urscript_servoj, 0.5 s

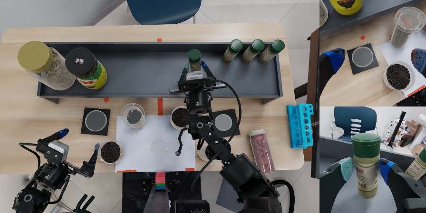R joints 15 24 -42 87 15 -35 -9, 415 -115 213, 99 0 -14, 3 -98 22, 36. L joints 64 -41 -29 120 -38 -23 3, 200 223 204, 78 -39 -50, -45 -89 -1, 94. Camera 153 -7 848, 20 0 -98, -3 -100 -1
servoj([0.2633, 0.4239, -0.7274, 1.5264, 0.2581, -0.6105, -0.1530]) # right
rq_move(158) # right
servoj([1.1243, -0.7082, -0.5100, 2.0918, -0.6551, -0.4016, 0.0530]) # left
rq_move(2) # left

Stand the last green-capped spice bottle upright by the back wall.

servoj([0.2838, 0.2198, -0.4605, 1.1352, 0.3597, -0.4556, 0.3082]) # right
rq_move(200) # right
rq_move(0) # left
